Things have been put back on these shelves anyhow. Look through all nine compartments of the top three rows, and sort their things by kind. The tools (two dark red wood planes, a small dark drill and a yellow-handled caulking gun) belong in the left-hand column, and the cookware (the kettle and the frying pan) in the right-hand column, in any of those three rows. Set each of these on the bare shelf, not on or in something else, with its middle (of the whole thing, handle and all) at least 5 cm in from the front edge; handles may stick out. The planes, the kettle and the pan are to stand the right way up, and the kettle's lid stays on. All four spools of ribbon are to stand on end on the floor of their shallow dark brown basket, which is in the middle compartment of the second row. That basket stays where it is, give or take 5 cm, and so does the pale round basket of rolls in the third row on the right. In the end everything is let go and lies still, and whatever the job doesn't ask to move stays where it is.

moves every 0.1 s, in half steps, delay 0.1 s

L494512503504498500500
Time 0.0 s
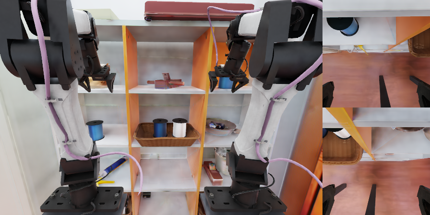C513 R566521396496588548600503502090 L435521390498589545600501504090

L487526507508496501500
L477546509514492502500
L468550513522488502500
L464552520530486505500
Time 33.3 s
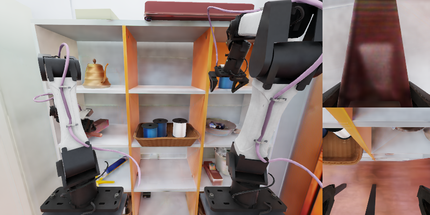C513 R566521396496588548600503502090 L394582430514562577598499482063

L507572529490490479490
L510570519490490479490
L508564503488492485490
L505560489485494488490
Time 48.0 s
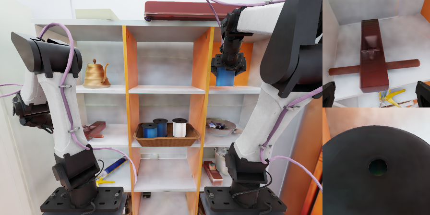C513 R570504404528561574594498466076 L389563401511545589599505485087

R479544437499532490490
R480546445499526490490
R478542459505522491490
R479540471513520493490
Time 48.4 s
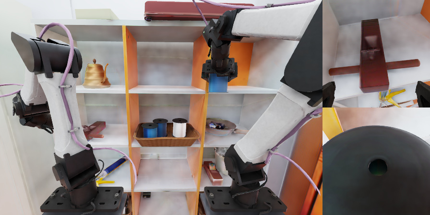C513 R560510397532562572593496462076 L389563401511545589599505485087

R472544477515516494490
R469546486519510496490
R471544493520508498490
R470546495520506498490
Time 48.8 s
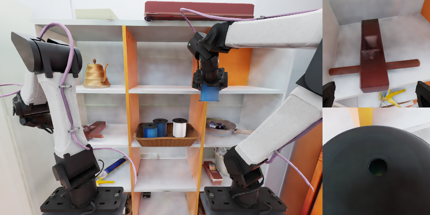C513 R550520394532560573593495464076 L389563401511545589599505485087

R486524498518508498490
R486526502518506498490
R483534506517504496490
R471552507515498494490
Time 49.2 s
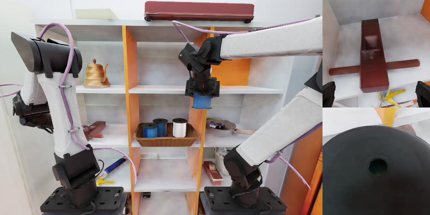C513 R543528394528558577594498467076 L389563401511545589599505485087

R481540506513500495490
R480538514513500495490
R475542521511498493490
R465558524509494491490
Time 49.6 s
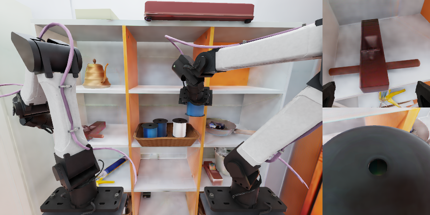C513 R536536395523556580596500473076 L389563401511545589599505485087

R478546520507496491490
R475540525509494493490
R470538531510492497490
R460552534508488497490
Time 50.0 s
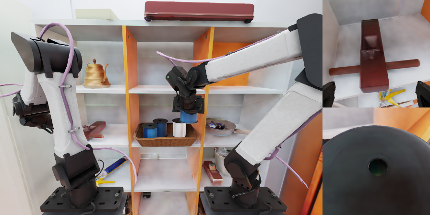C513 R530545398519555581597499477076 L389563401511545589599505485087

R457562539504486496490
R458558548506486497490
R467546547508490499490
R470544549510488499490
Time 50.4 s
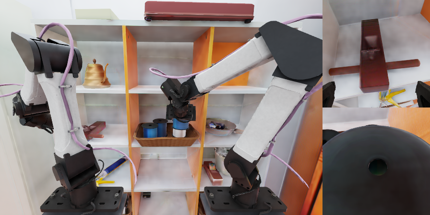C513 R522555404513556582599498485076 L389563401511545589599505485087

R474546553510488499490
R480542550508490497490
R482550548506488497490
R485552547508486497490
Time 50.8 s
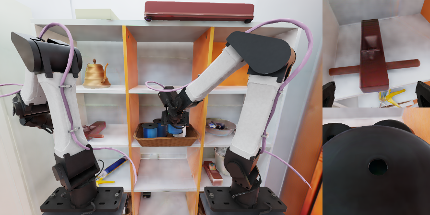C513 R516565411507555583600499492076 L389563401511545589599505485087

R494538536508490499490
R501542526506490497490
R506538521506490499490
R508532517506494497490
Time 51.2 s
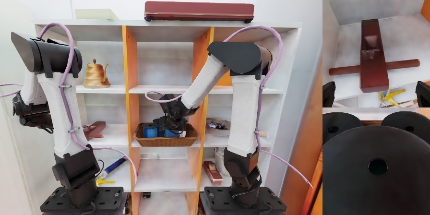C513 R513573417501555583600500499076 L389563401511545589599505485087

R515536508505494494490
R514532504504494496490
R518526504504496496490
R518526502503498494490
